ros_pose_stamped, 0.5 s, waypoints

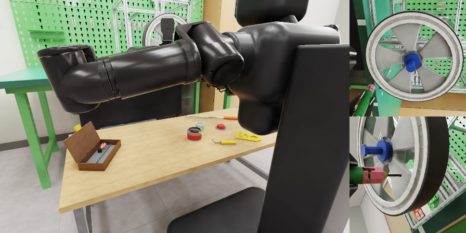R 585 -51 56, 69 58 43, -6 64 -77, 22. L 451 134 105, 91 -41 1, -41 -91 0, 4. Camera -348 493 120, 85 -42 -33, -44 -90 0
right_pose: {position: {x: 0.5850, y: -0.0506, z: 0.0558}, orientation: {x: -0.405, y: 0.348, z: -0.133, w: 0.835}}
right_gripper: {position: 0.0219}
left_pose: {position: {x: 0.4514, y: 0.1338, z: 0.1052}, orientation: {x: 0.687, y: -0.147, z: 0.696, w: 0.152}}
left_gripper: {position: 0.0036}

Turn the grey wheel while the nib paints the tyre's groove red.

right_pose: {position: {x: 0.6046, y: -0.0541, z: 0.0520}, orientation: {x: -0.403, y: 0.348, z: -0.134, w: 0.835}}
right_gripper: {position: 0.0086}
left_pose: {position: {x: 0.5145, y: 0.1152, z: 0.1038}, orientation: {x: 0.698, y: -0.037, z: 0.684, w: 0.207}}
left_gripper: {position: 0.0024}
